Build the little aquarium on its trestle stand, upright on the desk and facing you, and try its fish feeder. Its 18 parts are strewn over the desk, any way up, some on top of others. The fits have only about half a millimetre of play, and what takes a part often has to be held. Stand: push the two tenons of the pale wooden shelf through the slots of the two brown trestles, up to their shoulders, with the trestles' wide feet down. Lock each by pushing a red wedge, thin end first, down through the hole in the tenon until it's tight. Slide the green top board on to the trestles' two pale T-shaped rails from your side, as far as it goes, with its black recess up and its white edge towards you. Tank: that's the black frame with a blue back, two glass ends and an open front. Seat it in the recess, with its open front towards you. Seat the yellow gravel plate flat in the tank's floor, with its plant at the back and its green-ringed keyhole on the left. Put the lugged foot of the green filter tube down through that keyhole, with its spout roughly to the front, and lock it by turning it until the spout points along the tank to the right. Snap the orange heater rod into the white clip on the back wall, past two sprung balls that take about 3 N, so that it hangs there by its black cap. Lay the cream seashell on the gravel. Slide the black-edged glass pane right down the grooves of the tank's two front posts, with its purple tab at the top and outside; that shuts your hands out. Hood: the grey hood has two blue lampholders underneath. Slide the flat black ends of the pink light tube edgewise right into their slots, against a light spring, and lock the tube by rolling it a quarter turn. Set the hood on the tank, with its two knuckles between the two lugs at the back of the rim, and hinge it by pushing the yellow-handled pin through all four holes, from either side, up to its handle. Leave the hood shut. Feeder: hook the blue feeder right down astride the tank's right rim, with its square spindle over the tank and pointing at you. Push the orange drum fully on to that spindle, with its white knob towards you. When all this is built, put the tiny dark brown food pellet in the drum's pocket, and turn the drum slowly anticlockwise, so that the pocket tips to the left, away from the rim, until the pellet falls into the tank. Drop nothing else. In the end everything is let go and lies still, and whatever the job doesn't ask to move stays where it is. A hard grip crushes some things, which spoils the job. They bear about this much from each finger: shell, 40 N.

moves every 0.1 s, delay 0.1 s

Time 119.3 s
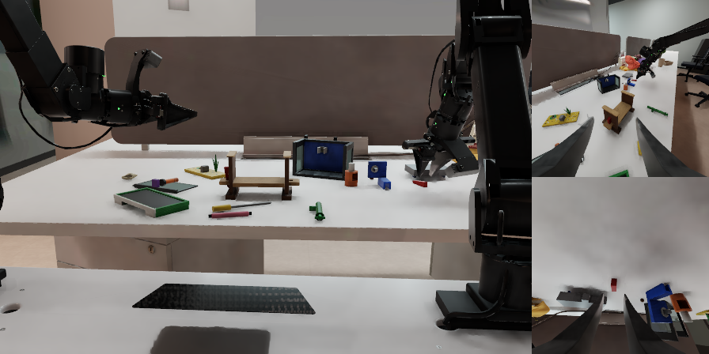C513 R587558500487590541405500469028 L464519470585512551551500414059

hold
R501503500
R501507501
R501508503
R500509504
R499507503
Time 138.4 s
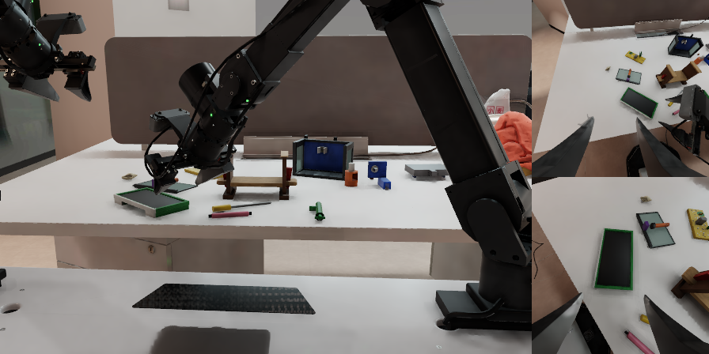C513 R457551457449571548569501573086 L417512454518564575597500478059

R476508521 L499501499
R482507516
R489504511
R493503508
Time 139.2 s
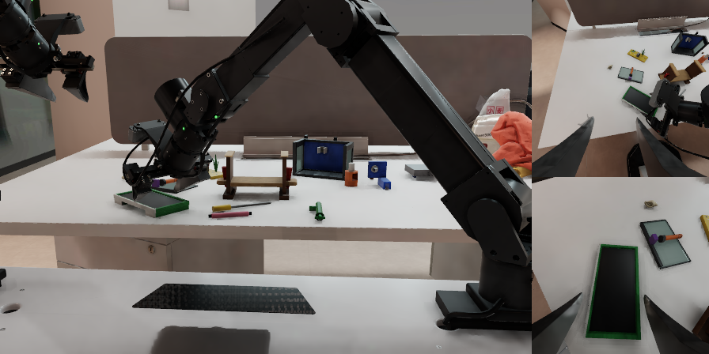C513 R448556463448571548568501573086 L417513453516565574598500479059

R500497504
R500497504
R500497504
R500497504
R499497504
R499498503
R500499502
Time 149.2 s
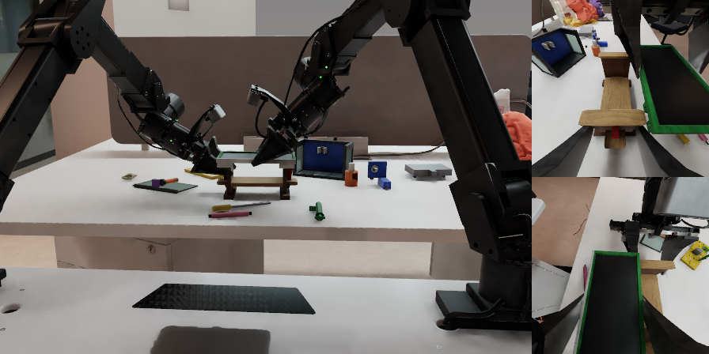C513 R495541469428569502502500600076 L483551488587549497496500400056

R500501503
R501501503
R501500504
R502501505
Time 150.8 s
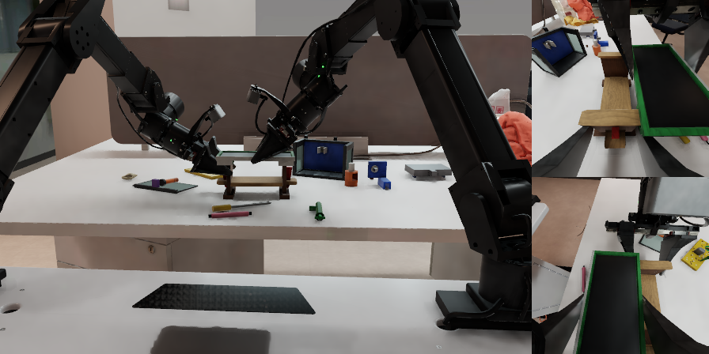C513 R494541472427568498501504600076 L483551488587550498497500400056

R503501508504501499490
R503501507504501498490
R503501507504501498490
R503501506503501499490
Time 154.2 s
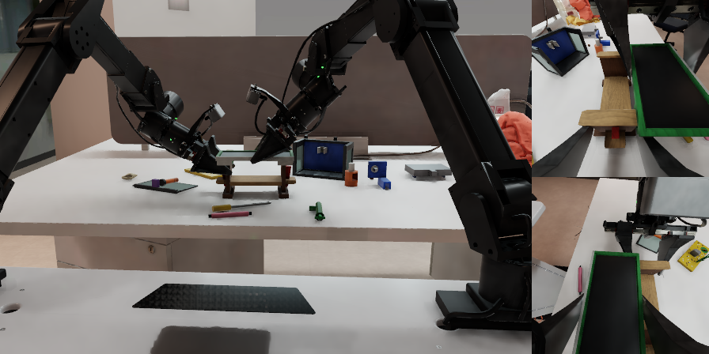C513 R494541474427568500501500600085 L483551489586550499498502400056

R503502501 L502500497
R503502501 L502500497
R503502501 L502500497
R502501505499500499500 L501500497
R501499509498500500500 L501500497
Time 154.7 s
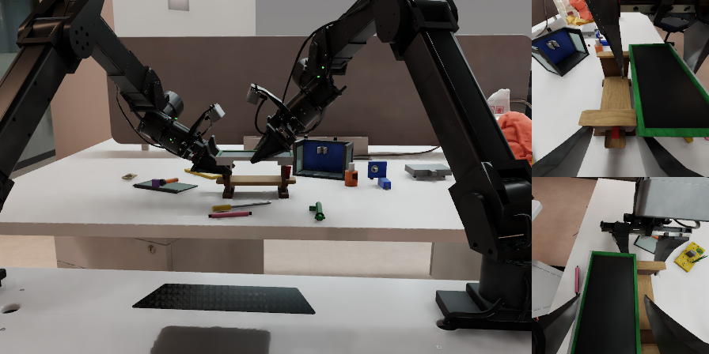C513 R494541475427569500501501600087 L483551489586551499498502400056

R501499514 L502500497
R501498518 L502500496
R502498521504501500500 L503501494
R502498522504502501500 L504501493
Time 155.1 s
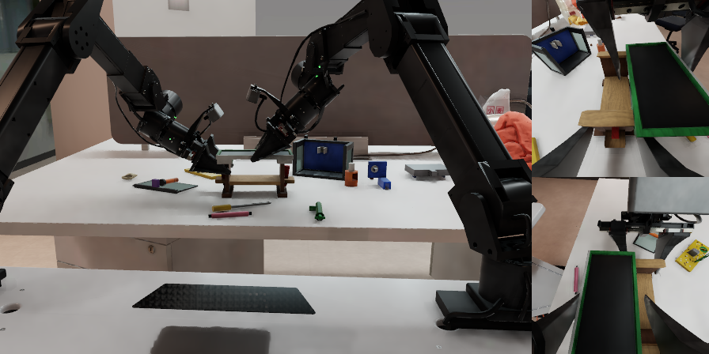C513 R495541479428569497500504600087 L482551491586551501499503400056

R499497519503501501500 L504500492498503499490
R499497522504501501500 L505500491499503499490
R500496520505502501500 L507500489498504498490
R501496521506502501500 L508500487498505497490
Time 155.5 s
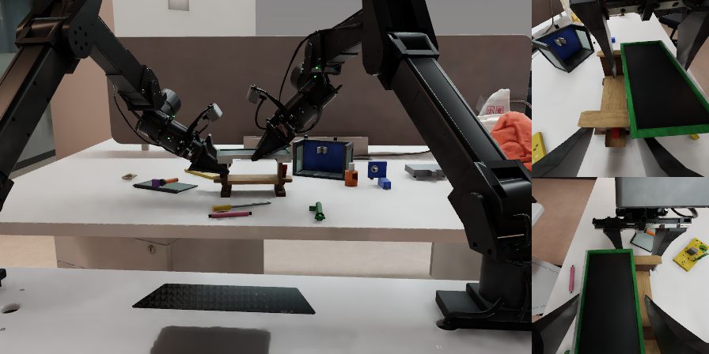C513 R494541480428569494499508600088 L481551492585552503501503400056

R501496524507502501500 L508500487498505497490
R502495524507503501500 L509500485498505497490
R503495523507503501500 L511500484497506496490
R503495524508503502500 L511500483497506497490
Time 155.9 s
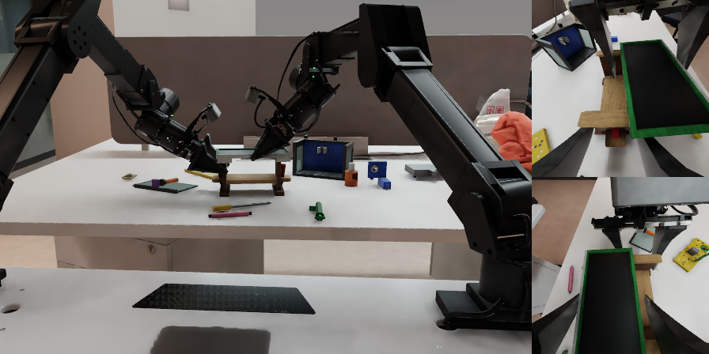C513 R494542482428569492498509600088 L480551493585553505503504400056

R503495524508503502500 L512499482497507496490
R503495525508503502500 L512500481497507496490
R503495526509504502500 L513499480497507496490
R503495524509504502500 L513499479496508496490
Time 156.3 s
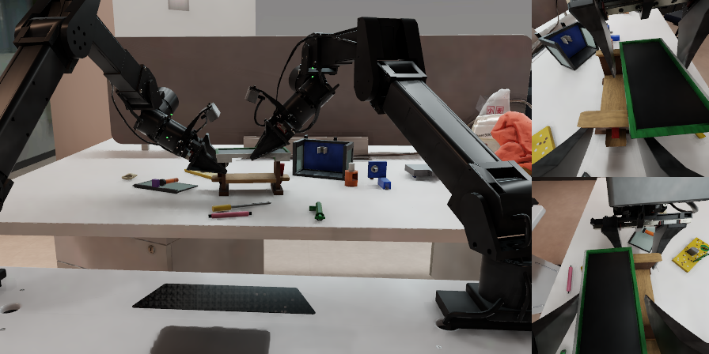C513 R493542483428569491498510599088 L479551494584553506504505400056

R503494524509504502500 L514499479496508496490
R503495523509504501500 L514499478496508495490
R504495522509504501500 L514499477495508495490
R504495522509504502500 L514499477495508495490
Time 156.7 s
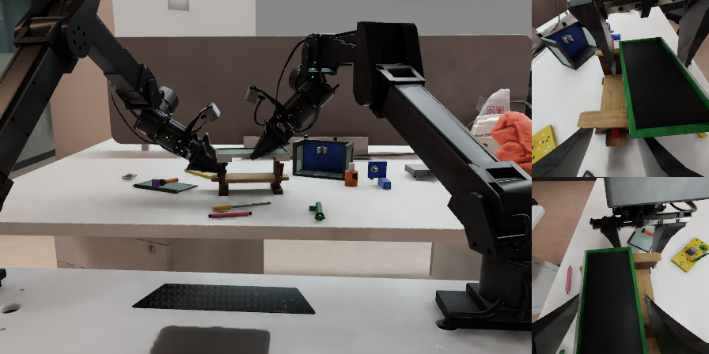C513 R493542484428569492498510599088 L479551495584554507505506400056

R503495522509504502500 L514499477495508495490
R503494522510503501500 L514499477495508495490
R504494522510503500500 L514499477495508495490
R504495522510503500500 L515499477495508495490
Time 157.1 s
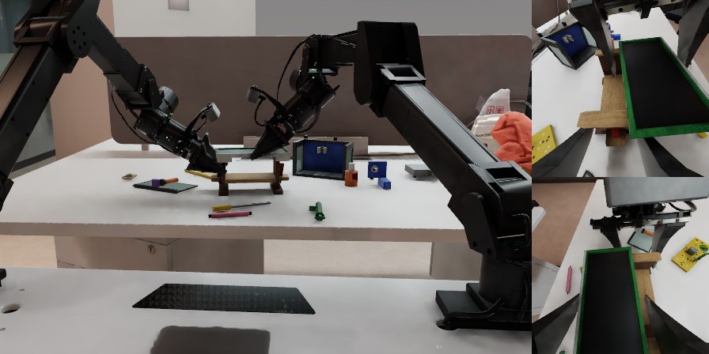C513 R493542484427568491498510599088 L479551495584554507505506400056

R503495522510504501500 L515499477495508495490
R503495522510504501500 L514499477495508495490
R503494522510503500500 L514499477495508495490
R503495522510503500500 L515499477495508495490
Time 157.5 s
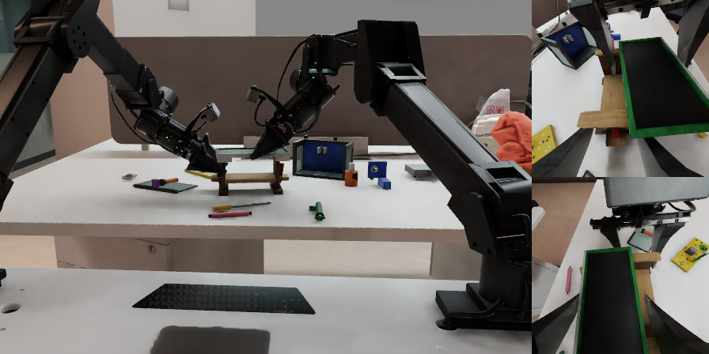C513 R493542484427568491498510599088 L479551495584554507505506400056

R500500500500500500500 L515499477495509495490
L514499477495509495490
L514499477495508495490
R500499502 L514499477495508494490
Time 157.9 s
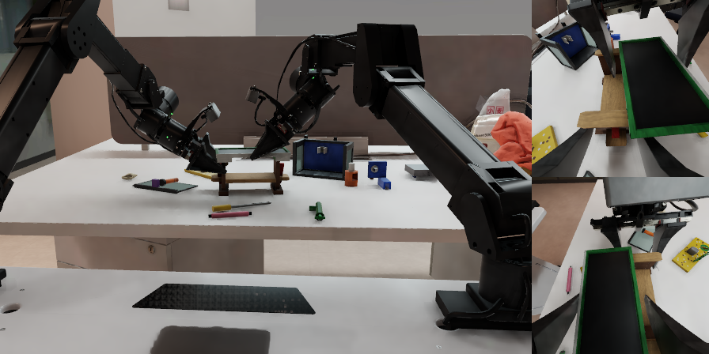C513 R493542483427568491498511599088 L479551495584554507504506400056

R501499502 L514499477495508494490
R501499503 L514499477494508495490
R501498503 L514499477494507495490
R501498503 L514499477494507495490
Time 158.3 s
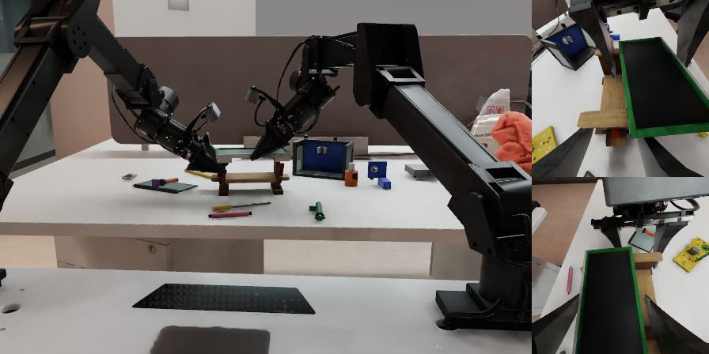C513 R493542483427568491498511599088 L479551495584554507503507400056

R501498500 L514499477494507495490
R502498498 L514500478493507495490
R503498496 L514500478493507495490
R503498496 L513500479493507495490
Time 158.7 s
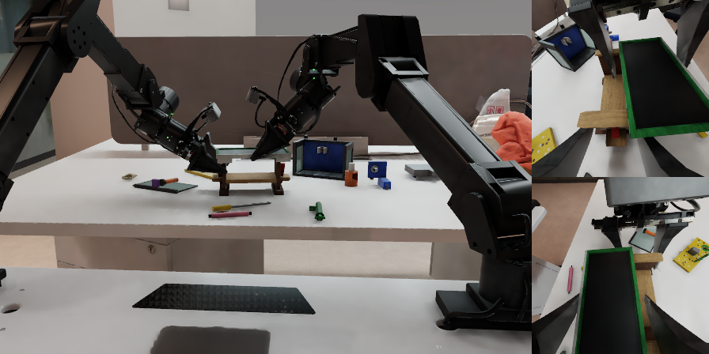C513 R494542482427568491498510599088 L480551494584554506502507400056

R502498497 L512500480493506495490
R501498498 L511499481494505495490
R501498499 L510499481494505495490
R501498499 L510500482494505496490
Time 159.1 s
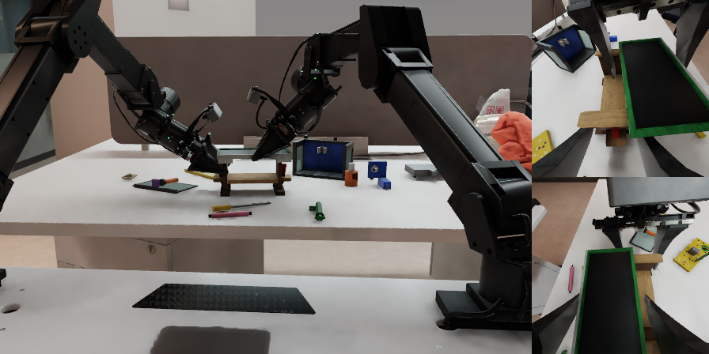C513 R494542482427568492498509600088 L480551493584553505502507400056

R501498499 L510500482493505496490
R501498499 L510500482493505496490
R500498499 L510500482493505496490
L510500482494505496490
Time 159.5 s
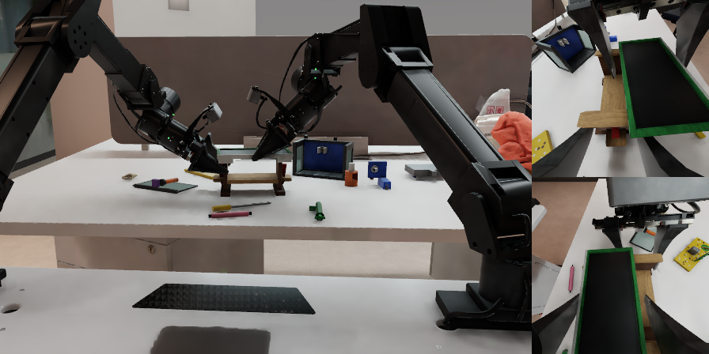C513 R494542482427568492498509600088 L480551493584553505502507400056

L510499482494505496490
L510500483494505496490
L509500483494505496490
L509499483494505496490
L509500483494505496490
L509500483494505496490
L510499483494505496490
L509499483494505496490
L509500483494505496490
R499499495501500500500 L509500483494505496490
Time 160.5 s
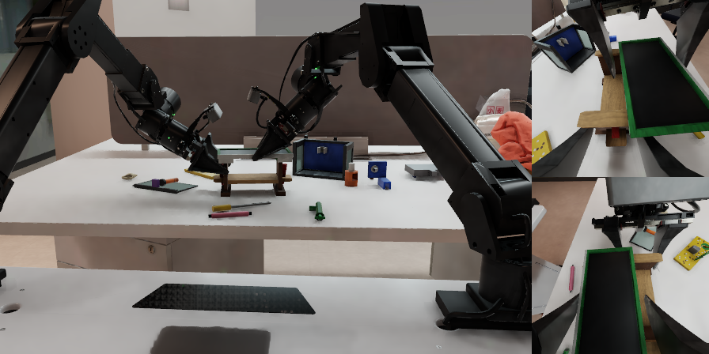C513 R494542482428569492498510600088 L481551493584554505501507400056

R498499490503501500500 L509499483494505496490
R497499488504501500500 L509499484495505496490
R495500486503500500500 L507499487496504496490
R494500489 L506499489496503496490
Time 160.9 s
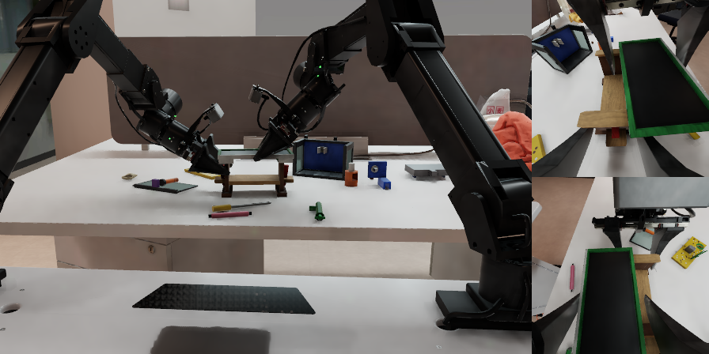C513 R495541479428570499501503600087 L481551491585553502499505400056

R493501487499499501500 L506499490496502497490
R493502483499499501500 L506499492496502497490
R492501481 L505499493496501498490
R490501481498498502500 L504499496497501498490
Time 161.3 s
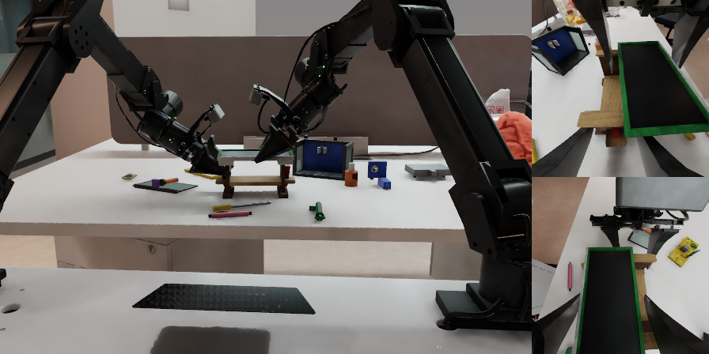C513 R496541478429571504504498600087 L482551489585552500497504400056

R489501479497498502500 L503499497497500498490
R488501477496497502500 L503499497497500498490
R488501478495496503500 L502499498498500498490
R488502480494496503500 L502499499
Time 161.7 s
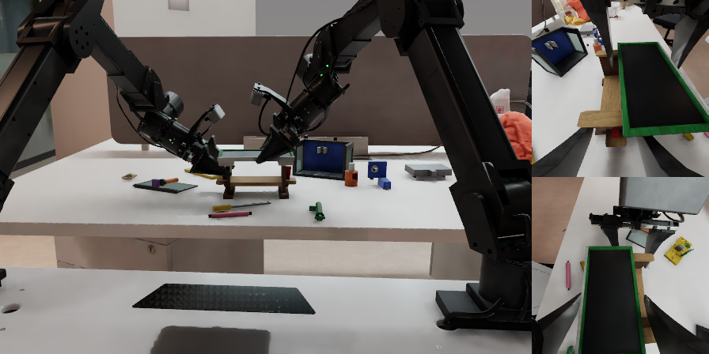C513 R497541477430571508506494600087 L483551489586551499496504400056

R488502481493496503500 L502499499
R488501481493496502500
R489502481493496502500
R489502481493496502500
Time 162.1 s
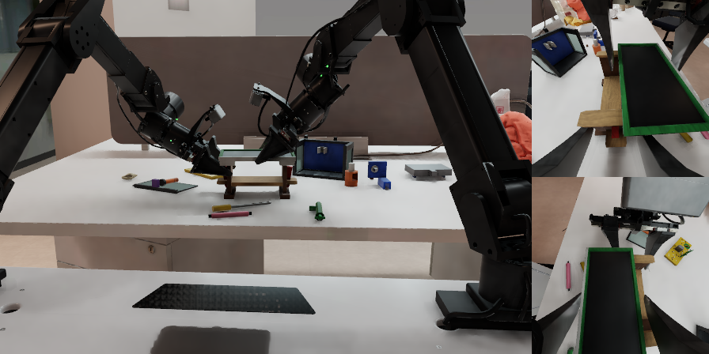C513 R496541476430571508505494600087 L483551489586550498497502400056

R491501485494496503500
R495500491496498502500
R496500493497498502500
R496500494498498501500
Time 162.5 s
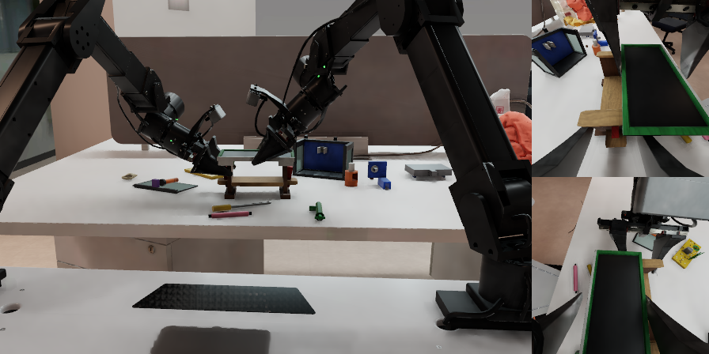C513 R495541474429570505504497600087 L483551488587550498496502400056

R496500494
R496500495
R496500496 L499499502
R496500496 L499499502
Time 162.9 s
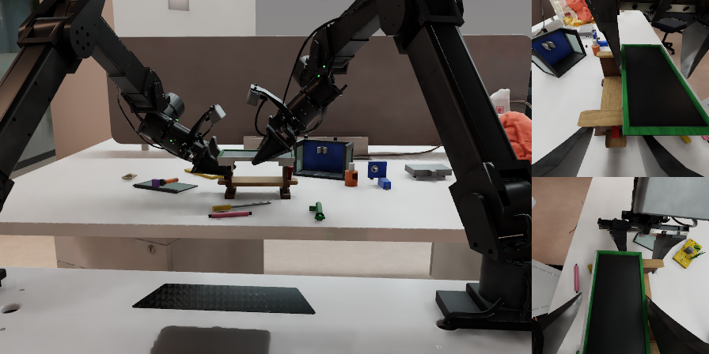C513 R495541474429570504504498600087 L483551488587550497496501400056

R496500496 L499500502
R497500497 L499500502
R497500498 L499500502
R498500498 L499500502
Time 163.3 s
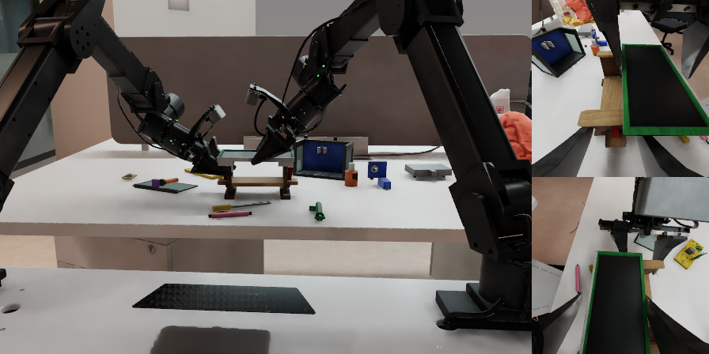C513 R495541473429570503503499600087 L483551488587550497496501400056

R498500498 L499500502
R499500498 L499500502
L499500502
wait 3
R500500502
R502500506498498499500
R504501508
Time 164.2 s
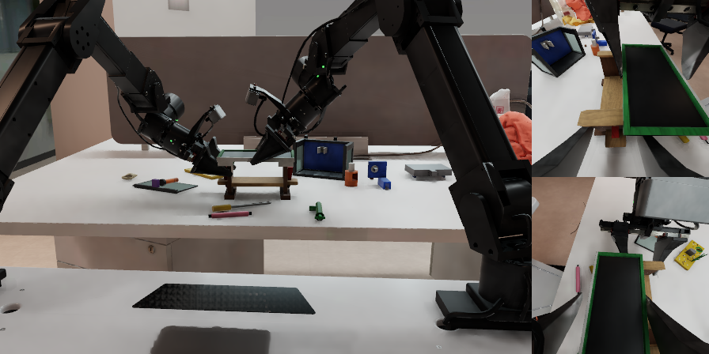C513 R494540473428569500501500600087 L483551488587550497496500400056

R506502507
R508502507501502497500
R508502507502502497500
R508503507502502497500
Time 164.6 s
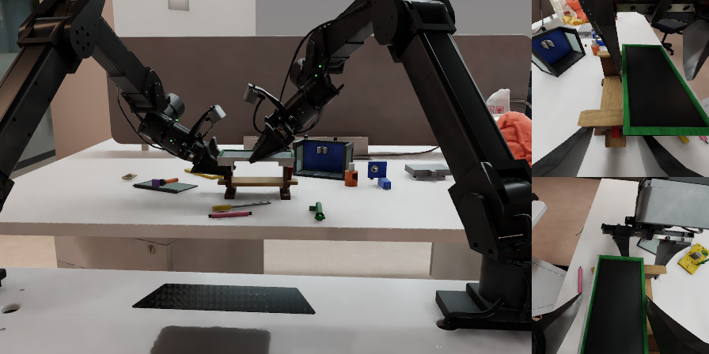C513 R493540473427569498499502600087 L483551488587550497496500400056

R508503507502502497500
R508503507502502497500
R507503506501502497500
R507502506501503497500
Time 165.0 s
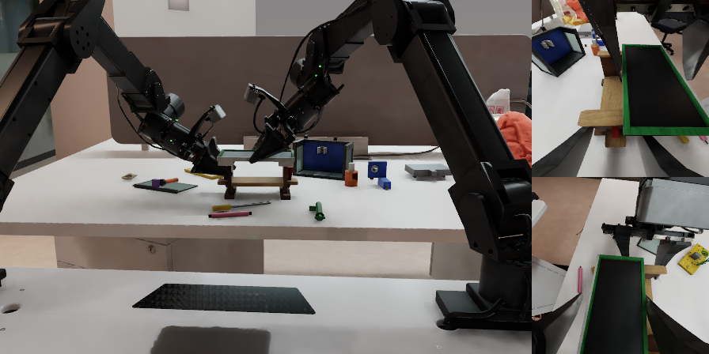C513 R493540473427569498498502600087 L483551488587550497496500400056

R507502506501503497500
R506503506502502497500
R504502505502502498500
R503500504
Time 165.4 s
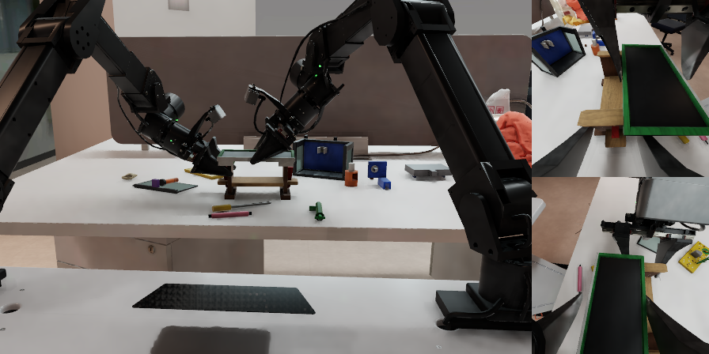C513 R494541474429570498499502600087 L483551488587550497496500400056

R501499504
R500497503
R500497502
R500497501
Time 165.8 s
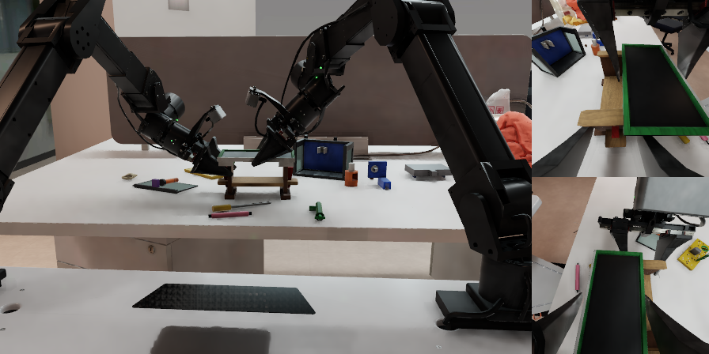C513 R494542474429571499500501600087 L483551488586550497496501400056

R500498501
hold
hold
hold
R500500500499500500460
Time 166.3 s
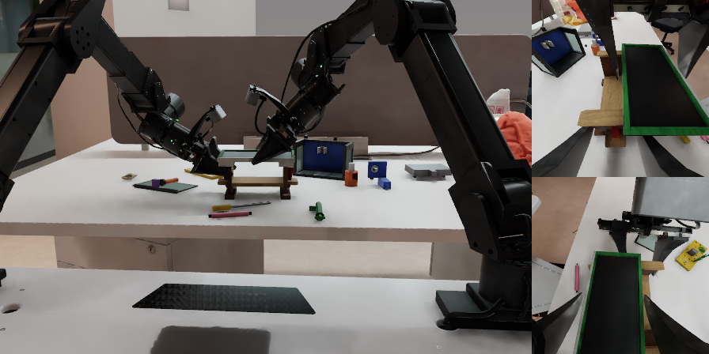C513 R494541475429570500500500600087 L483551488586550497496501400056

R500500500499500500460
R500501499499500500460
R499501499500500500460
R500501500500500500460
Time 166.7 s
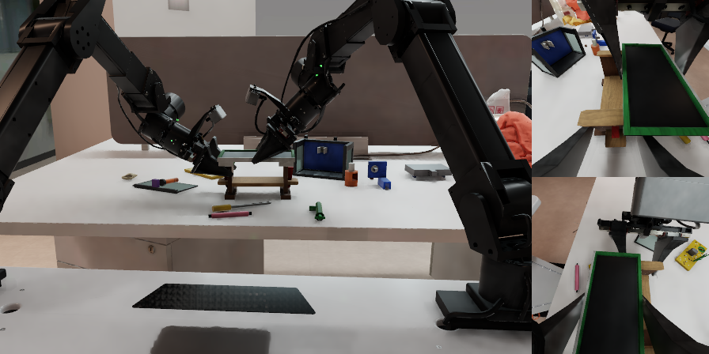C513 R495541475429571500500500600076 L483551488586550497496501400056

R500500501500499500490
R501500501
R501500503
R500500505
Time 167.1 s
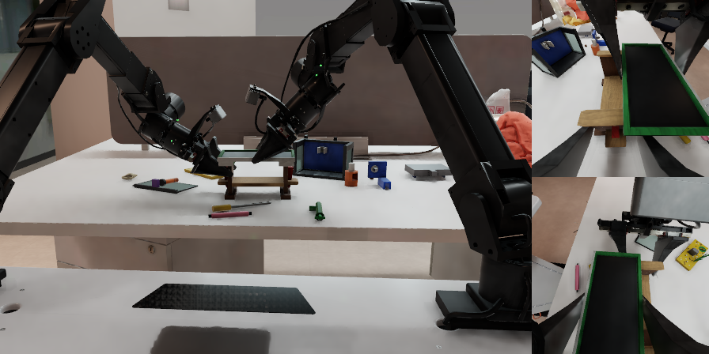C513 R495541475429571499500501600076 L483551488586550497496501400056

R500500507
R501500508
R501500509
R501500510
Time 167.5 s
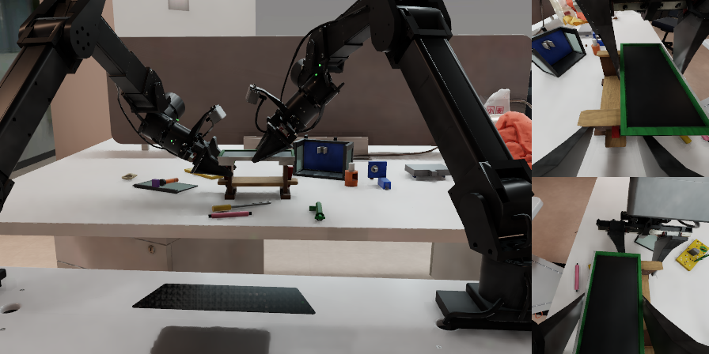C513 R495541476429571498499502600076 L483551488586550498496502400056

R501500511
R501500512
R501500512
R502500513503500500490
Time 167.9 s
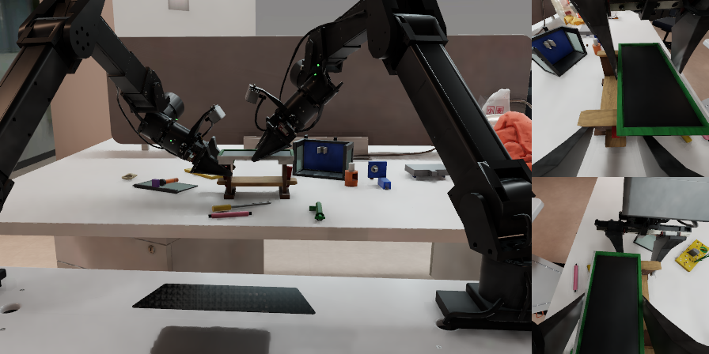C513 R494541477429570496498504600076 L483551489586551498497502400056

R502500513503500500490 L501500498
R503500511504501500490 L501500498
R503500507503501500490 L501500498
R503500507503501500490 L501500498
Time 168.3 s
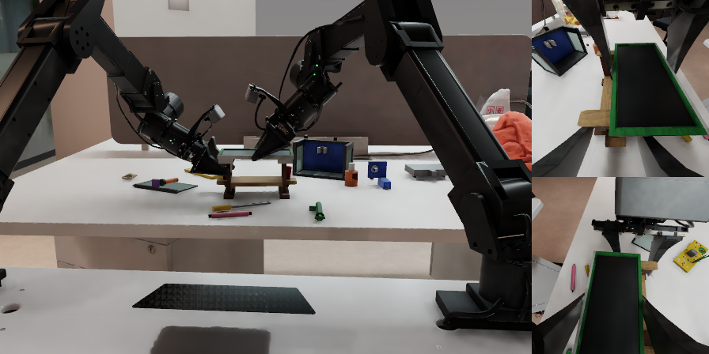C513 R494541479429570496498503600076 L483551489586551498497502400056

R503500507503501500490 L501500498
R502500507503501500490 L501500498
R502500506503501500490
R503500506
R502500506
